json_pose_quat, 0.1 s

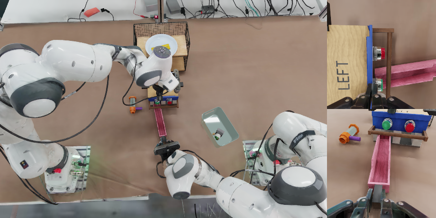R 90 12 16, 81 14 -57, 20 -98 5, 15. L 302 31 115, -3 5 -100, -100 -5 3, 0. Camera -185 17 1055, 40 -1 -91, -4 -100 -1
{"right": {"position": [0.090, 0.012, 0.016], "rotation": [0.026, -0.879, -0.101, -0.465], "gripper": 0.015}, "left": {"position": [0.302, 0.031, 0.115], "rotation": [0.007, -0.722, 0.691, 0.031], "gripper": 0.000}}

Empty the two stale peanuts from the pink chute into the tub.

{"right": {"position": [0.087, 0.015, 0.019], "rotation": [0.025, -0.873, -0.095, -0.478], "gripper": 0.000}, "left": {"position": [0.302, 0.032, 0.107], "rotation": [0.010, -0.722, 0.691, 0.033]}}
